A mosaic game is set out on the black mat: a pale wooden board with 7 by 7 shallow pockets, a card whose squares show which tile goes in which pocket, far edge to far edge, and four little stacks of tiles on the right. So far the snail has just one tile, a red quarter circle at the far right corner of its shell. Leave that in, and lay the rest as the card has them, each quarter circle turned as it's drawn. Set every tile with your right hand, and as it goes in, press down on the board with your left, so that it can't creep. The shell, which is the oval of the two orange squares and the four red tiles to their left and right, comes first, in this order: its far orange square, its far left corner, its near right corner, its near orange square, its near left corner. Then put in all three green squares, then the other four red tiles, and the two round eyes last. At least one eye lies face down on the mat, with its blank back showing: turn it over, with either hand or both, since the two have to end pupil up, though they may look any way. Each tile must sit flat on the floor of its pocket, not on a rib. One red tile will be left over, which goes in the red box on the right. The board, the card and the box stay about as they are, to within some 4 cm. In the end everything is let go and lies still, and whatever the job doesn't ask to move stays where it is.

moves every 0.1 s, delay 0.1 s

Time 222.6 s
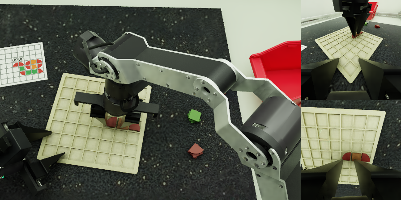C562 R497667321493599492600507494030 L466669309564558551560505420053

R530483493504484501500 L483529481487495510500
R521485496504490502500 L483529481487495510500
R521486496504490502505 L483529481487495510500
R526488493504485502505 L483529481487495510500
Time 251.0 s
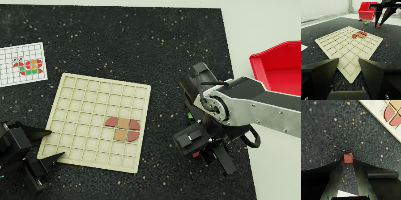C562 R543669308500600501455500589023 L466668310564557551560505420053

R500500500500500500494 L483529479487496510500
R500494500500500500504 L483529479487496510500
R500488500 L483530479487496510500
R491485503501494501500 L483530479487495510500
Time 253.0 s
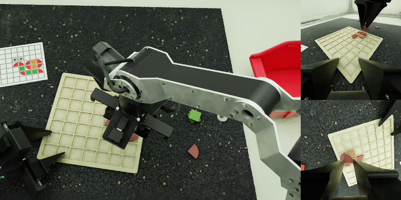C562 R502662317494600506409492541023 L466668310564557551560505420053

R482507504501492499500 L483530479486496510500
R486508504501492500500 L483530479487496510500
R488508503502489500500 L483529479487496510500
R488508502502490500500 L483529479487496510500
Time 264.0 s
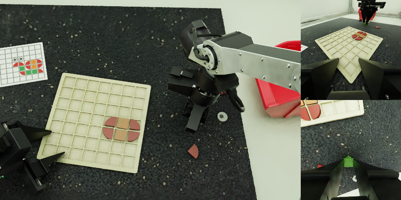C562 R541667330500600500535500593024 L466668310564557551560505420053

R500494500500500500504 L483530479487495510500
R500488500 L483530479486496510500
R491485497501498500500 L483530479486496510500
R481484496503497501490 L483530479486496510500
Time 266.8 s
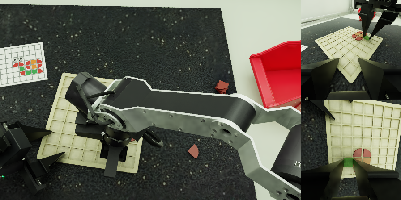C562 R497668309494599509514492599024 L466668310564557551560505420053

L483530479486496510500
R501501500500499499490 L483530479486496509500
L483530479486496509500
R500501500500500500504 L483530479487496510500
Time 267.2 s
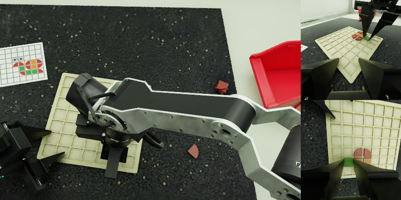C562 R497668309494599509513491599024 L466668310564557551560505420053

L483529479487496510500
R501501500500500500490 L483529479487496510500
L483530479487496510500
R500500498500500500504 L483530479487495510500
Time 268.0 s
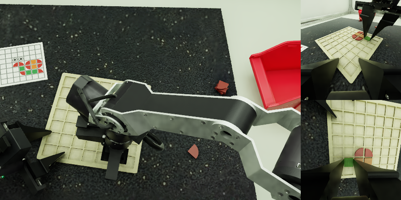C562 R498669309494599510513491599024 L466668310564557551560505420053

L483530479487495510500
R501500499500500499490 L483530479487496510500
L483530479487496509500
R501500499500500499504 L483530479486496509500
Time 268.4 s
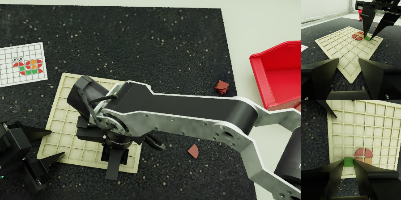C562 R498669309493599510513491599024 L466668310564557551560505420053

L483529479486496510500
R500500499500500500490 L483530479487495510500
L483529479487495510500
R500500499500500500504 L483529479487496510500
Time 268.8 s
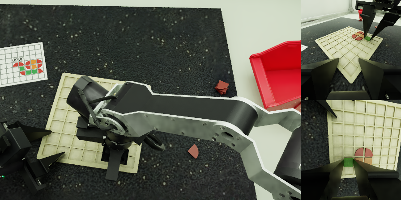C562 R498669309494599510513491599024 L466668310564557551560505420053

L483530479486496510500
R500500499499500500490 L483530479486496510500
R500500500500500500508 L483530479487495509500
L483530479487495509500
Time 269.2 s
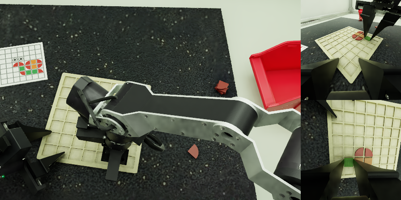C562 R498669309494599510513491599024 L466668310564557551560505420053

R500500500500500500514 L483530479487496510500
R500500500499500500507 L483530479486496510500
L483530479486496510500
R498499503 L483530479486496510500
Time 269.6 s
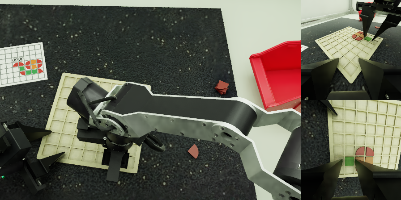C562 R498669308495599510513491599033 L466668310564557551560505420053

R498499502 L483530479486496510500
R499499502 L483530479486496510500
L483529479487496509500
R499493501 L483529479487496509500
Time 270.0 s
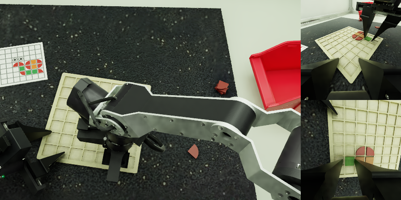C562 R499669308495599509513491599031 L466668310564557551560505420053

R499487501 L483529479487496510500
R508485505 L483530479487495510500
R515484509500499501500 L483530479487495510500
R527486514499499500500 L483529479487495510500
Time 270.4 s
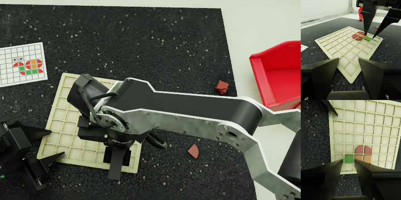C562 R500666309496600509511492599031 L466668310564557551560505420053

R533488515 L483530479487496509500
R531491513499501499500 L483530479486496509500
R531492513498500500505 L483530479486496509500
R533494514498499500505 L483530479487496510500
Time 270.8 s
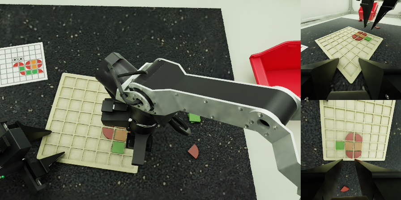C562 R511662314497600507509493599032 L466668310564557551560505420053

R532495514 L483530479487496510500
R532496514499501500500 L483529479487495510500
R534497514498500500500 L483529479487495510500
R532498513 L483529479487496510500
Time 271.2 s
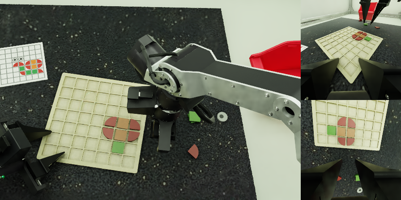C562 R522661320497600505507495600036 L466668310564557551560505420053

R530500512499501499500 L483530479486496510500
R528501511 L483530479486496510500
R526502510498500499500 L483530479487496510500
R520502508 L483530479487496509500
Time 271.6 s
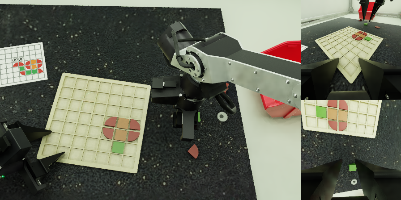C562 R533661326499600504506496600036 L466668310564557551560505420053

R515503506 L483529479487496509500
R512504505 L483529479487495510500
R510503504499500500500 L483530479487495510500
R508503504 L483529479487495510500
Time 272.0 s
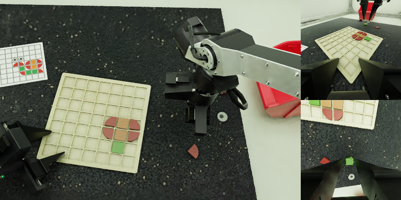C562 R539662328500600503506497600036 L466668310564557551560505420053

R507503503499500500500 L483529479487496510500
R505502502 L483530479487496510500
R502504501499500500500 L483530479486496509500
R501507500499499500500 L483530479486496509500
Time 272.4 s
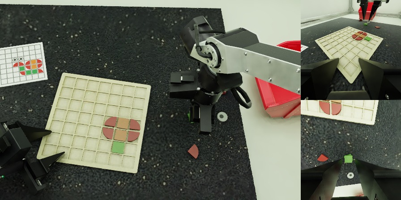C562 R541663329500600502506498600036 L466668310564557551560505420053

R500507500 L483530479487495510500
R500504500 L484529479487495510500
R500502500 L483530479487495510500
L483530479486496510500
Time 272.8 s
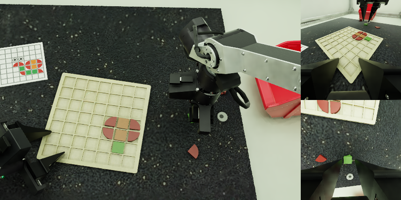C562 R541665329500600501505498600036 L466668310564557552560505420053

L483529479486496510500
L483530479486496510500
L484530479487496509500
L484529479487496509500
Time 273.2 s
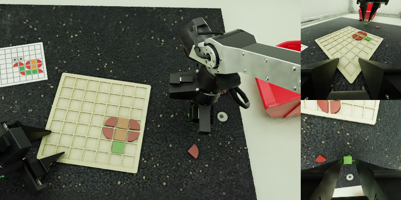C562 R541665329500600501505499600036 L466668310564558551560505420053

L483529479487496510500
L483529479487496510500
L484530479487496510500
R501503499 L484530479487496510500
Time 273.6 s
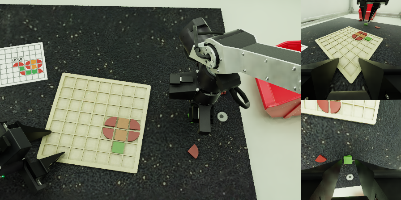C562 R541665329500600501505499600036 L466668310564557551560505420053

R501506498499501499500 L483529479487496510500
R501508497 L483529479487496510500
R501506498 L483530479487496510500
R501506499 L483530479487496510500
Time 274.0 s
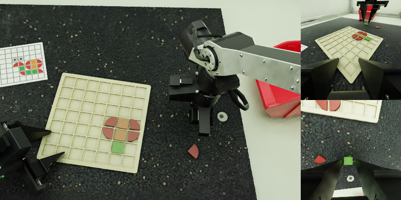C562 R541667329500600501505499600036 L466668310564557551560505420053

R500506500 L483530479487496510500
R500505500 L483529479487496510500
R500503499 L483530479487496510500
L483530479487496510500
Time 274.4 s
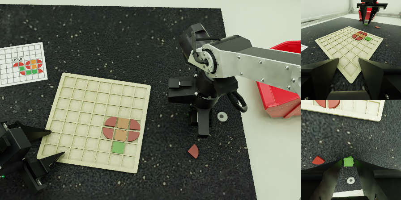C562 R541669329501600500505500600036 L466668310564557551560505420053

L484529479487496509500
L483529479487496509500
L483530479487496510500
L484529479487496510500
L483530479487496510500
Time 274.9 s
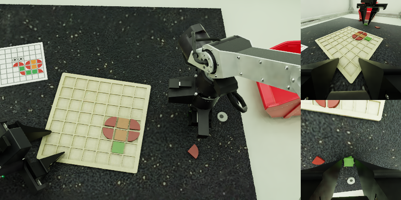C562 R541669328501600500505500600036 L466668310564557551560505420053

R500499500500500500481 L483530479487496510500
R500499500500500500481 L484529479487496510500
R500500500500500500489 L484529479487496509500
R500500500500500500493 L483529479487496510500
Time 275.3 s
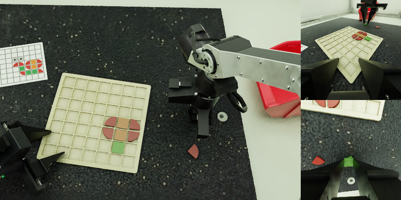C562 R541669328501600500505500600024 L466668310564557551560505420053

R501499500500500500493 L483529479487496510500
R500499500500500500494 L484530479487496509500
R500494500500500500504 L483530479487496509500
R500488500500500501490 L483529479487496510500
R491485499501501501490 L484530479487496510500
R480483501503501501504 L483530479487496510500
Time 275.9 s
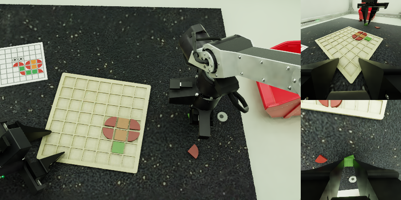C562 R542668327501600499506501600024 L466668310564557551560505420053

R468485499503500501500 L483530479487496510500
R462487497503499502500 L484529479487496510500
R465490497502499501490 L484529479487496510500
R465493496502499501490 L483530479487496510500
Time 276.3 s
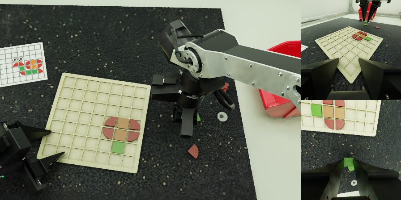C562 R531662326499600502509498600024 L466668310564557551560505420053

R462495496502499501504 L483530479487496510500
R465497495 L483529479487496510500
R465499496501499500490 L484529479487496510500
R463501496 L484530479487496510500
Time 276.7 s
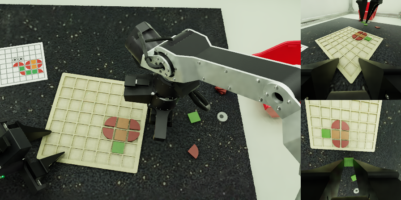C562 R518660324497600504510496599024 L466668310564557551560505420053

R464502496501499500504 L483530479486496510500
R464503495501499501500 L483529479487496509500
R463504495501500500490 L484530479487496509500
R465505495501499500490 L484529479487496509500
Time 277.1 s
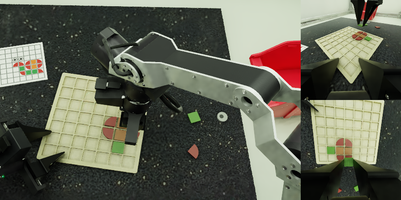C562 R504660322496600505511495599024 L466668310564557551560505420053

R466508496501499500504 L483529479487496510500
R469509496501500500500 L483530479486496510500
R472509496501500500490 L483530479486496510500
R480507497 L484530479487496510500
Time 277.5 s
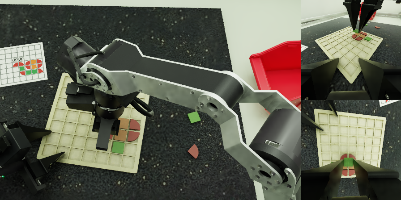C562 R492662320495600507512494599024 L466668310564557551560505420053

R485508498501499500504 L484530479487496510500
R487508499 L483529479487496510500
R488507498501500500490 L483529479487495510500
R489506499 L483530479487496510500
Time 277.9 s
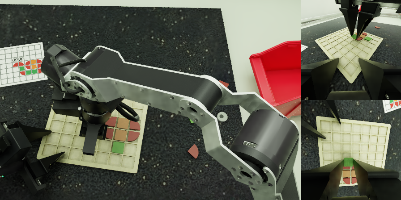C562 R486665319495600507512494599024 L466668310564557551560505420053

R493504500501500500504 L483530479487496509500
R496505501 L484530479486496509500
R498506501502501500490 L484530479487496510500
R499507500 L483529479487496510500
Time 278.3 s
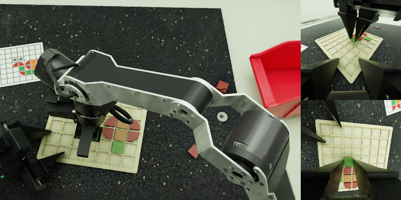C562 R484667319495600508512493599024 L466668310564557551560505420053

R500506498501500500504 L483529479487495510500
R503506497 L484530479487496510500
R502504498500500500490 L483530479486496510500
R501501499 L483530479486496510500
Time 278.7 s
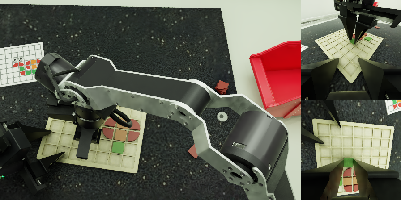C562 R484669318494599509513491599024 L466668310564557551560505420053

R500500499500500500504 L484530479486496510500
L484530479487496510500
R500501499500500500490 L483530479487496509500
L483529479487496509500
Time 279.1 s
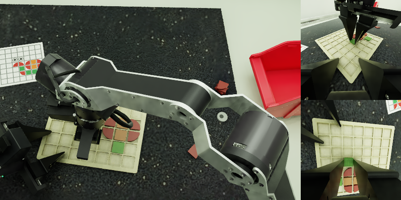C562 R484669318494599509513491599024 L466668310564557551560505420053

R500500499500499500504 L484529479487496510500
L484530479487496510500
R500500500500500500490 L483530479487495510500
R500500498 L483529479487496510500
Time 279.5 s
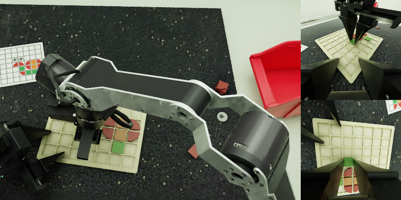C562 R484669318494599509513491599024 L466668310564557551560505420053

R500500496500500500504 L484529479487496510500
R502500496 L484530479486496510500
R504500497500500500490 L483530479486496510500
R503501498 L483530479487496510500
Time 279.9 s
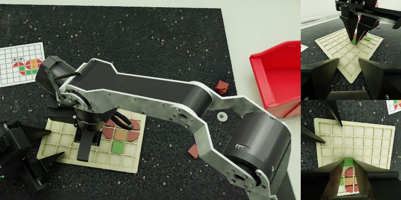C562 R484669317493599510513491599024 L466668310564557551560505420053

R503501499500500499504 L483530479487496509500
L484529479487496509500
R501501499499500499490 L484529479487496510500
L483529479487495510500
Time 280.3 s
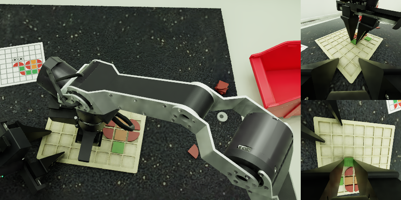C562 R485669317494599511513490599024 L466668310564557551560505420053

R501500499499500500504 L483530479487495510500
L484530479487496510500
R501500500500500500490 L484529479487496510500
L483529479486496510500
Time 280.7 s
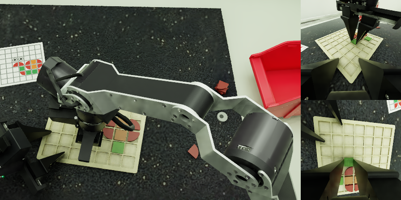C562 R485669317494599511513490599024 L466668310564557551560505420053

R500500500500500500504 L483530479486495510500
L484530479487496509500
R500500500500500500490 L484529479487496509500
L483530479487496509500
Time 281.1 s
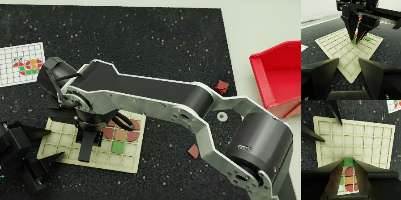C562 R485669317494599511513490599024 L466668310564557551560505420053

R500500500500500500504 L484530479487496510500
L484529479487496510500
R500500500500500500508 L483529479487495510500
L483529479487495510500
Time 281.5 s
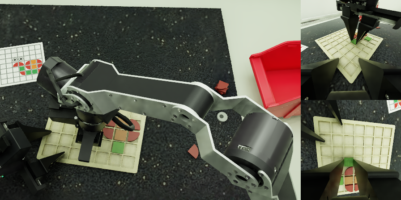C562 R485669317494599510513490599024 L466668310564557551560505420053

R500500500500500500514 L483530479486496509500
R500500500500500500507 L484530479486496509500
L484530479486496509500
L484530479487496510500
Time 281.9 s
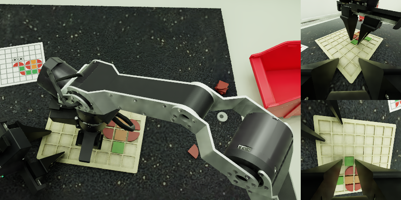C562 R485669317494599510513491599033 L466668310564557551560505420053

L483530479487496510500
L483529479487496510500
L484529479487496510500
R499494500 L484530479487496510500
R499488500 L483530479487496510500
R511485502499496499500 L483530479487495510500
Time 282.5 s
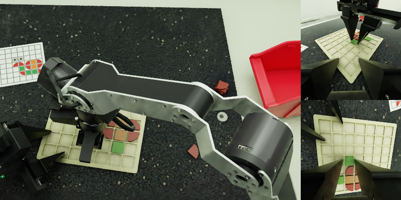C562 R486669317495599510513491599031 L466668310564557551560505420053

R520482505500493500500 L484529479487496509500
R531484508500494500500 L484530479486496509500
R538488508499495499500 L483530479486496509500
R540489508499495499500 L483530479486496510500
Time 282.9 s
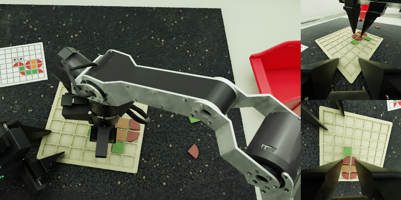C562 R493664318496600508503492600031 L466668310564557551560505420053

R527492505 L484530479487496510500
R527493505500498500505 L484530479487496510500
R532495505499495500505 L483529479487496510500
R540495507499495499500 L483529479487495510500
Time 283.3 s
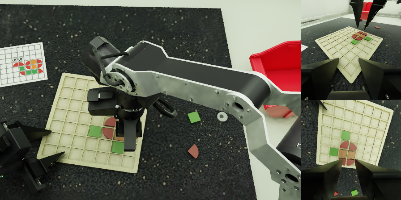C562 R505662320497600506495494600034 L466668310564557551560505420053

R528495506 L484530479487496510500
R527496505500498500500 L484530479487496510500
R532498506500495500500 L483529479487496509500
R540499507499496499500 L483529479487496509500
